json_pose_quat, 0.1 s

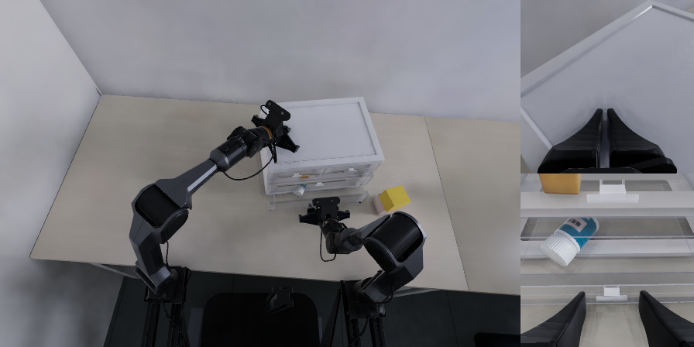R 273 -173 34, 74 10 -67, 15 -99 2, 51. L 435 -35 243, 63 -49 -60, -61 -79 0, 3. Camera -91 24 969, 45 1 -89, 6 -100 2
{"right": {"position": [0.273, -0.173, 0.034], "rotation": [0.022, -0.910, -0.075, -0.407], "gripper": 0.051}, "left": {"position": [0.435, -0.035, 0.243], "rotation": [0.144, 0.845, -0.291, 0.425], "gripper": 0.003}}

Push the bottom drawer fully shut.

{"right": {"position": [0.311, -0.163, 0.040], "rotation": [0.032, -0.893, -0.075, -0.443], "gripper": 0.052}, "left": {"position": [0.429, -0.028, 0.214], "rotation": [0.133, 0.862, -0.295, 0.389]}}
